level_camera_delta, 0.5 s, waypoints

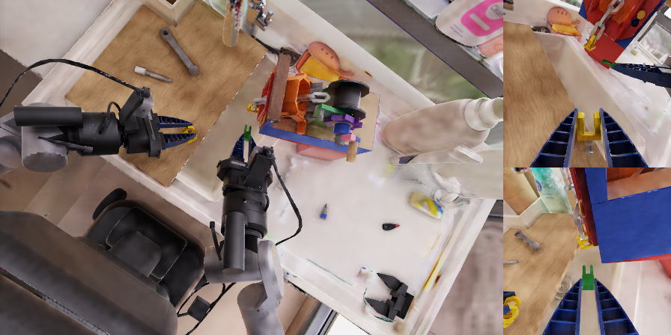R 88 652 117, 9 50 86, 96 19 -22, 15. L -47 667 140, 92 36 14, 30 -47 -83, 29. Camera 743, 15 98 8, 99 -15 0

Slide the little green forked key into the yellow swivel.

R495498512531502492485 L495481504459501485471
